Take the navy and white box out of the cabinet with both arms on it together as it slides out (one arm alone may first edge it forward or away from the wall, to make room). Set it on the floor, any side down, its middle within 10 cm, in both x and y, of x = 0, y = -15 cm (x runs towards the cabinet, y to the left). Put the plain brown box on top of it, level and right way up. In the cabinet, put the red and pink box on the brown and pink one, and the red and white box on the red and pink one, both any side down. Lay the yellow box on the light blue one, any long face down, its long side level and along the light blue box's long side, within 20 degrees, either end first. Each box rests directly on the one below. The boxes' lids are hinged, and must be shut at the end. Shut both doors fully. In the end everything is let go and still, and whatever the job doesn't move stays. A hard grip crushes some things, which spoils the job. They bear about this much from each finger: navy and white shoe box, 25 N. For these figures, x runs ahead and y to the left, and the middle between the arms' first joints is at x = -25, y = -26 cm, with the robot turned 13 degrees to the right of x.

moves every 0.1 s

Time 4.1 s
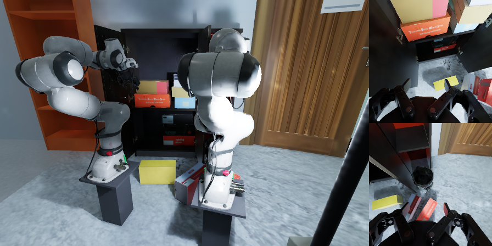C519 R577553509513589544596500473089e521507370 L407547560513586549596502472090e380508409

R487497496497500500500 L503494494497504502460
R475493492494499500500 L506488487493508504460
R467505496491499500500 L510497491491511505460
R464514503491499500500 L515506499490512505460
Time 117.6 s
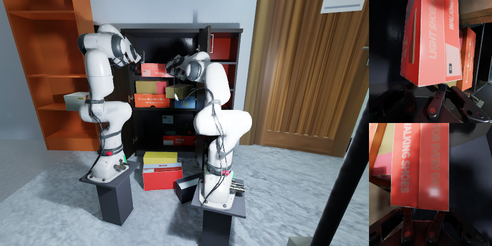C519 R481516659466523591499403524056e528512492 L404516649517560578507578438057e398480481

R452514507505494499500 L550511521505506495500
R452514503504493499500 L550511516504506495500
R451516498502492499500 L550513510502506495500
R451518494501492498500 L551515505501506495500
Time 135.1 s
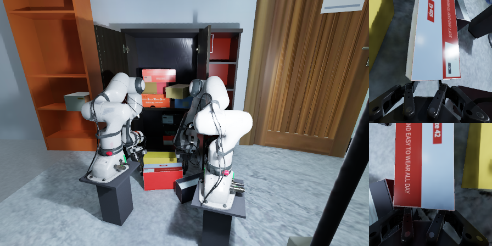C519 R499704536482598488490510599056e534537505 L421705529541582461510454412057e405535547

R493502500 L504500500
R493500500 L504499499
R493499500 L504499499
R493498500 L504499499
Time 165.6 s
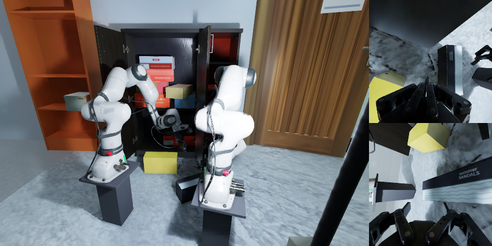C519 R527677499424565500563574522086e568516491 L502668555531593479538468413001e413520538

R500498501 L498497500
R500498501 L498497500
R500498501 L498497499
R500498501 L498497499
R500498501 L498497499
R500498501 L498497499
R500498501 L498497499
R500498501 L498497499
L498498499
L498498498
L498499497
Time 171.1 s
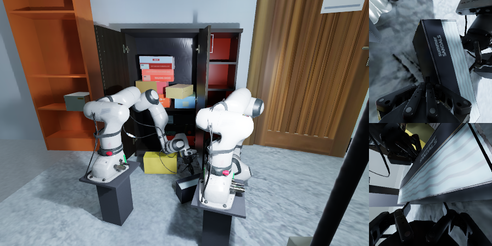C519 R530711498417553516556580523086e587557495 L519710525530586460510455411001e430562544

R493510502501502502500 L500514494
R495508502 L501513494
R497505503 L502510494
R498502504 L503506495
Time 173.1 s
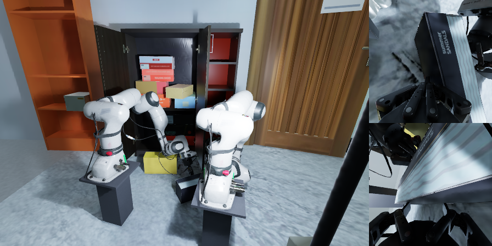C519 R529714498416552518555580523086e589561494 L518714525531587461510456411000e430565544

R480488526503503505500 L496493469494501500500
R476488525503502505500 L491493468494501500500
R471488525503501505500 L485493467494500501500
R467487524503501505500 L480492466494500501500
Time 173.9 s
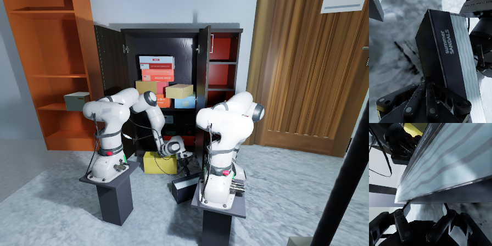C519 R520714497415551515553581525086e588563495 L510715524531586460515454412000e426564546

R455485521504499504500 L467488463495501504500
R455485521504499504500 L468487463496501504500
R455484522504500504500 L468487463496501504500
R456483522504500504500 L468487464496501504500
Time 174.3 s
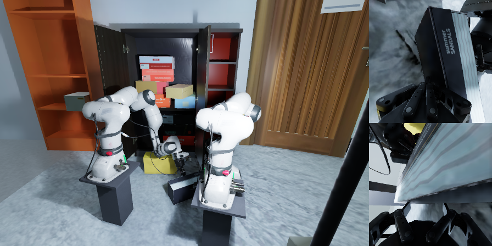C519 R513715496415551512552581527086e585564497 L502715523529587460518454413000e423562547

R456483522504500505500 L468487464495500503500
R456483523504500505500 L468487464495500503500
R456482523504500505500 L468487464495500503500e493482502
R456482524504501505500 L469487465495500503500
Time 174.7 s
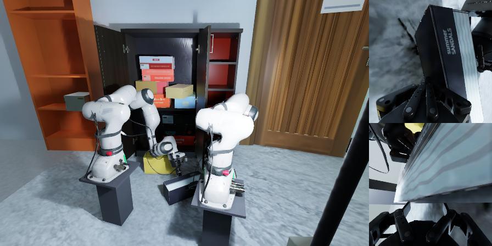C519 R506715495414551509551581529086e582566499 L494715521528587460521454414000e420560547

R456482524504501505500 L469487465495501503500
R456482523504501505500 L470487465495501503500
R456483523503501505500 L469487464495500503500
R455483523503501505500 L470487465495500503500
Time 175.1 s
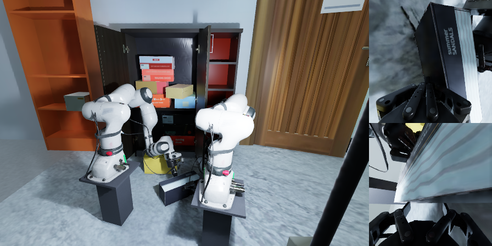C519 R498715494414551506550581531086e578567500 L485715520526588460524454415000e417557548

R455483523503501505500 L470486465495500503500
R455483524503501505500 L470486465495500503500
R455484524503501505500 L470486465495500502500
R455484524503501505500 L470486466495500502500
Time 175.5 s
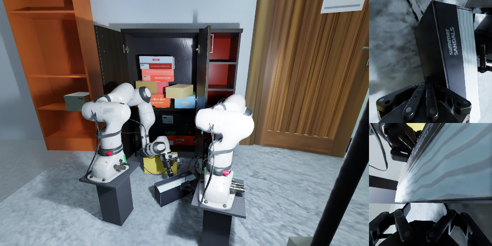C519 R490714493414551503549581533086e574568502 L477715518524588460528454416000e414555549

R454485525504501505500 L471487466495500502500
R454485525504501505500 L471487467495500502500
R454486526504501505500 L471486467495501502500
R454486526504501505500 L471486467495501502500
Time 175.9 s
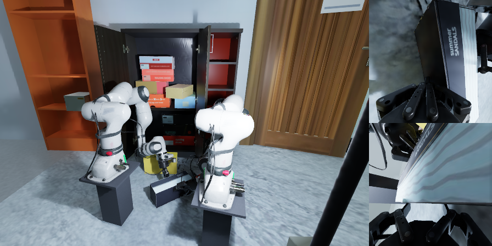C519 R483714492414551499548581534086e570569504 L468715517523588459531453417000e411554550

R454486526504501505500 L471486468495501502500
R454487526504501505500e471498509 L472486468495500501500
R454487525504501505500e469498509 L472486467495500501500
R454487525504501505500 L472486467495500501500
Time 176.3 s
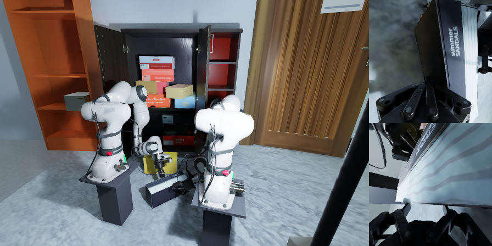C519 R476714491414551497546581536086e565569505 L460715516522588458534453418000e407553550

R454487525503501505500 L473486467495501501500
R454487525503501506500 L474486468495501501500
R457487526503502506500 L477486469495501501500
R459487526503503506500 L480485470496501501500
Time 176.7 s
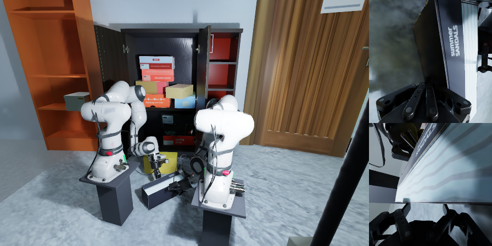C519 R470714489414551494545581538086e560570507 L453714513521588457536452420000e404552550

R500500500500500500500 L500500500500500500500
R500500500 L500500500
R508500501 L508500500
R508500501 L507500499
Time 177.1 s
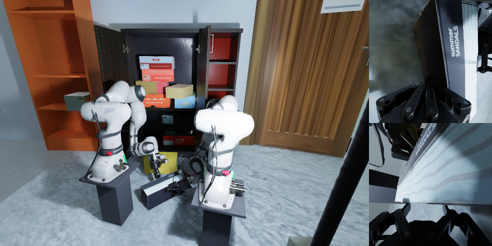C519 R470714489415551493545580538086e560570507 L453714513521588457536453420000e404552550

R507500500 L506500499
R505499500 L504500498
R504498499 L502500497
R503498499 L501500497
R503498499 L501500497
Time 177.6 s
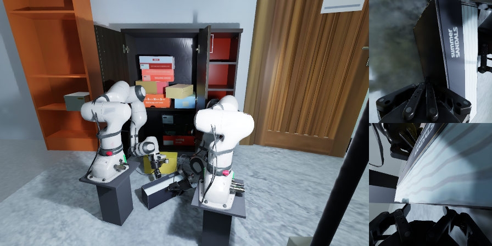C519 R471714490415552494546580538086e561570506 L454715514521588458536453420001e405552550

R515491499500499500470 L498488506
R526483499501498499470 L495475514501501501500
R536475499501497498472 L491464522501502502500
R530473497501497499488 L489464521501502502500
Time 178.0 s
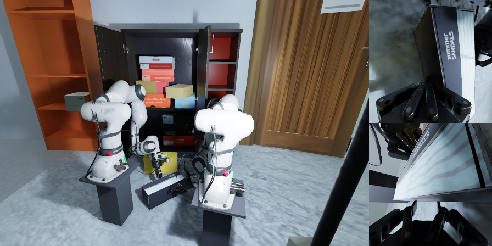C519 R476714492415553495547579539056e562567506 L456712516521588458534453419001e405549550

R534463494501494497500 L484449532504504503500
R539457489501491494500 L479438541507506504500
R541451487501487490500 L477429549509510506500
R533459485500488491500 L476440539508508506500
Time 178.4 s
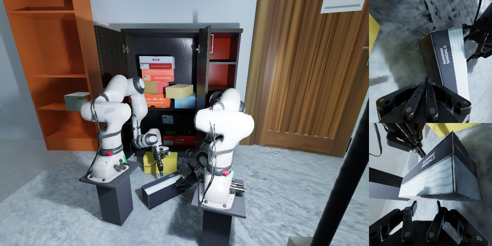C519 R484706496418556494548575545056e565556506 L457701526518590461530458415001e405537547

R533457485500487488500 L477438541509510506500
R531457486501484486500 L480437542511512507500
R532456486502482484500 L483434548513515507500
R527457490503482484500 L485436548513516507500
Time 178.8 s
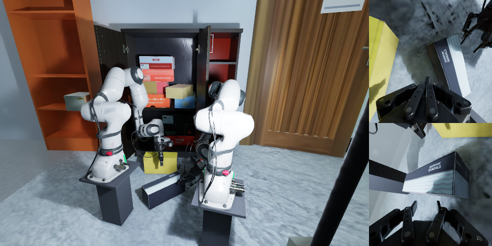C519 R492696497424564488550568553056e562540504 L457686538510594468521467408001e406521540

R523459493504483484500 L485439545513515507500
R520462494504484485500 L484444540512514506500
R516472490502488488500 L483458528509510505500
R514474494503489489500 L481460527508509504500
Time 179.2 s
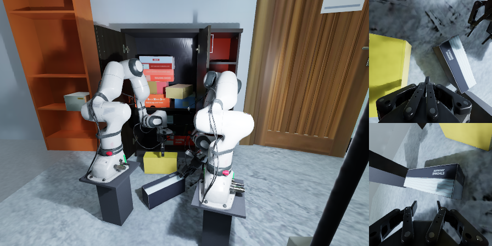C519 R496687501434573484550560563056e554526500 L458673549503597477511477403001e408509531

R514475498504490488500 L481460529508509503500
R515474503505489487500 L482456534508510503500
R512478500503491489500 L482461529507508503500
R509476505504491489500 L481458532507508502500
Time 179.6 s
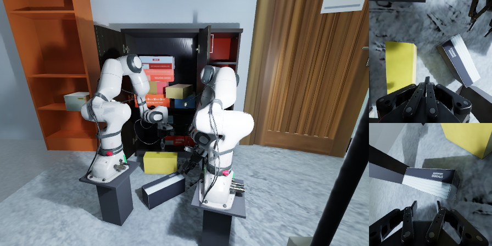C519 R498682505441579483549552570056e548518497 L457665555500599483503483401001e408503526

R509475509506491488500 L480456535508508501500
R509474515508491487500 L479453539508509501500
R508478509506493489500 L479460532506507501500
R506477514507493489500 L478459533506506501500
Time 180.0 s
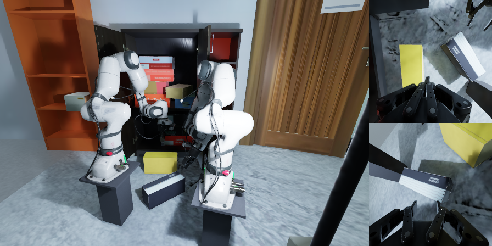C519 R498677512448584486548542577056e543512493 L456656563500599489495489401001e406498521

R505477519508493488500 L478457534506506500500
R504476526509493487500 L478454537507506500500
R504480519507495489500 L479461530505504500500
R501480524508495490500 L479460529505504500500
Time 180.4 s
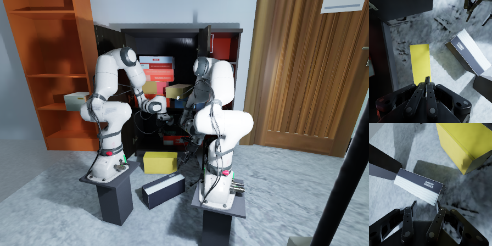C519 R498671520456589490547532582056e538507489 L454648571501600495488495401001e403494516

R501481530509495490500 L480459529504504499500
R501481537511496489500 L480456532505504498500
R501485530509497491500 L481462527504502498500
R500484531509497491500 L480461528504502498500
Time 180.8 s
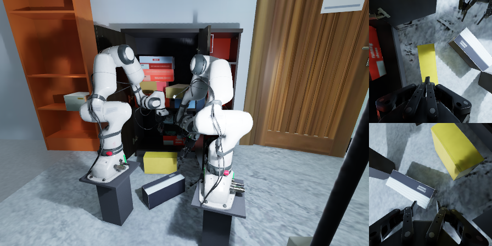C519 R496667530463593498546520587056e533504486 L452640579503600499483500401001e401491512

R501483534509497490500 L480460529505503498500
R501480540511497490500 L480456533505504497500
R500483532509498492500 L481462527504503498500
R499481532509498492500 L481461528505503498500
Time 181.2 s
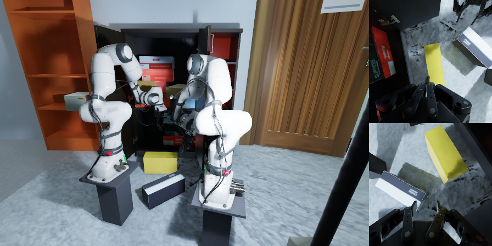C519 R496663541470595505544509589056e529503484 L450632586506600503479505402001e400489508

R502480534509498492500 L482459529506503498500
R503477540511498491500 L483456533507504497500
R502481532509498493500 L483462527505503498500
R501479533509498494500 L483460529506503498500
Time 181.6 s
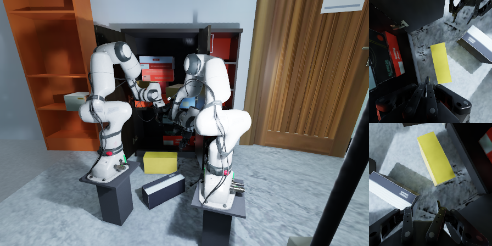C519 R496658551475596513543498590056e525502483 L449624594510599509475511404001e399487506

R502478535509498494500 L484459531506504497500
R504476541510499493500 L485455535507505496500
R503480532508499495500 L484461529506503497500
R502478532509499495500e493497494 L484460530506503497500
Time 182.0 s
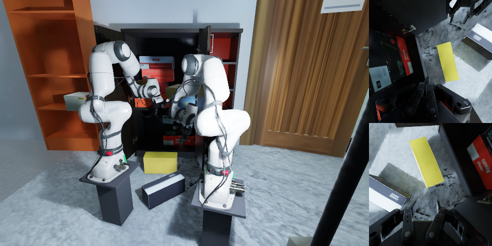C519 R496653562479596521541489591056e523502482 L449616603514598514471518406001e398487504

R503477533509499495500 L485459531507504497500
R505474539510500494500 L486455535508505496500
R504478530508500495500 L486462528507504497500
R504470537510500495500 L487456534509505496500
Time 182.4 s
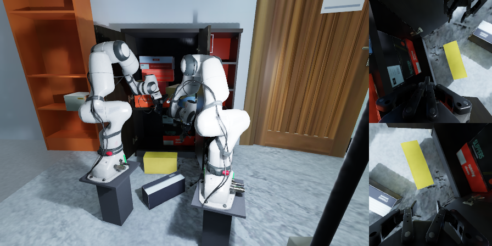C519 R498648572483594528540480590056e521502481 L448608611518596520467525409001e397486503

R505462544513499494500 L488449539511507495500
R507450551515499494500 L490442545513509494500
R508441553516499494500 L491438547515510494500
R508435550515499494500 L493440543516510494500
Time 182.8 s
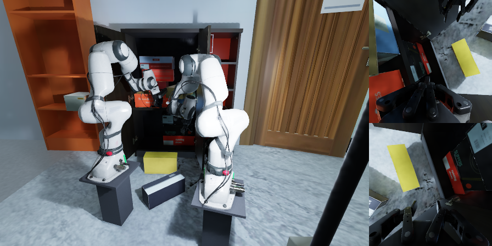C519 R500635587487590541537466586056e520501479 L449595623526592528460537416001e396486503

R509432546515499494500 L495443539516510494500
R507437536513499495500 L495451531515509495500
R506443528511499496500 L494457526513508497500
R505448523509499496500 L493461522512507497500
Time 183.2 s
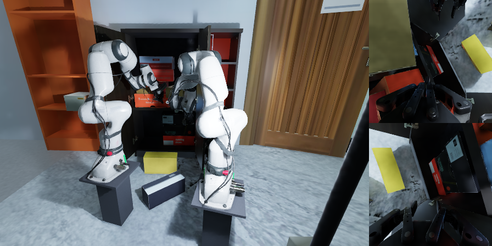C519 R504618599491585552535454582056e519498475 L452584631534587536454549426001e395486503

R503463515507499497500 L492469516509505498500
R503463513506499497500e503491488 L492470515509505498500
R502461513506499497500 L492470515509505498500
R504456515507499497500 L493469516510505497500
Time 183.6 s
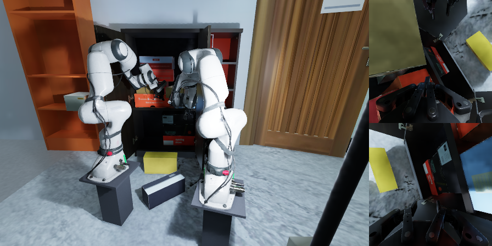C519 R506608604493582557532448579056e519496472 L453578634538584539450554433001e395486502

R503461512506499498500 L491472514509504498500
R501463509506499499500 L491475513508503498500
R499468507505499499500 L490477511507503498500
R499471506504499498500 L491478511507503498500
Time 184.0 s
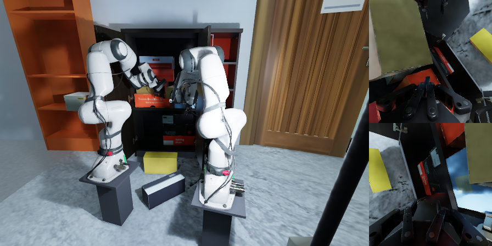C519 R508598608493579562531443576056e520494470 L455574636541581542448559438001e395486502

R499474505504500498500 L490479510507502499500
R498477504503500499500 L490480510506501499500e505497493
R497481502 L489482509505501499500
R497483502 L489482509505501499500
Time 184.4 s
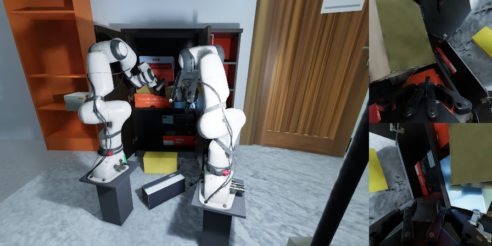C519 R508594610494577564531441574056e520493469 L455573637544579543447561441001e394486502

R497483502502499499500 L489482508505501499500
R497483501 L489482508505500499500
R497483501 L489483508505500500500
R496485500 L489484507504500500500
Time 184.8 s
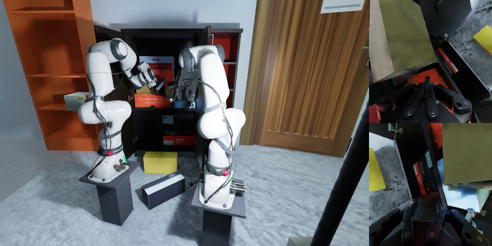C519 R509591611495576565530439574056e520493468 L456571638545578543446562443001e395486502

R496488499 L489485507504499500500
R495490498 L489485507504499500500
R495492498 L489486506504499500500
R495492497 L488486506504499500500
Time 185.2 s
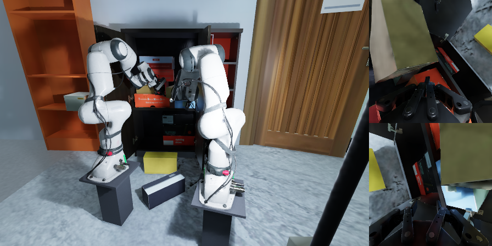C519 R509590611495576565530439573056e520493468 L456570638545578544446563444001e395486502

R495493497 L489488505503499500500
R495493498 L491491502
R497495498 L495495500
R499498498 L499498498
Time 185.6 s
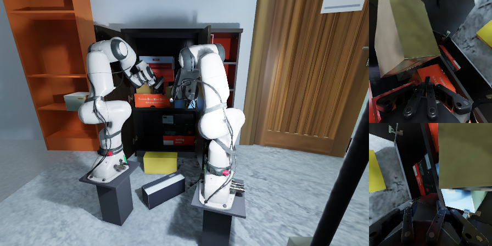C519 R508588611494576565530439574056e520492467 L453567640545576547447565445001e395485501

L500501497
R501501499 L500503497
R501502499 L499504497
R501502499 L499504497
